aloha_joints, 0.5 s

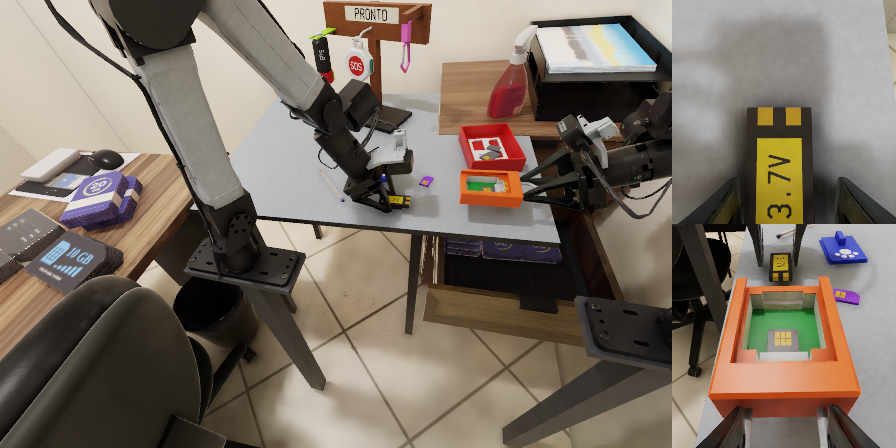R joints 0 100 37 -30 -66 -93, 221 -156 55, -3 91 -41, 100 3 -1, 40. L joints -31 95 36 -12 29 52, 209 88 9, 0 -57 -82, -100 -2 1, 46. Camera -241 4 438, 62 29 -73, 28 -95 -14
[-0.549, 1.651, 0.626, -0.202, 0.504, 0.914, 0.47, 0.005, 1.753, 0.640, -0.518, -1.145, -1.629, 0.41]

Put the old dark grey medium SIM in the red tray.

[-0.537, 1.476, 0.760, -0.470, 0.484, 0.927, 0.47, 0.005, 1.753, 0.640, -0.518, -1.145, -1.629, 0.00]
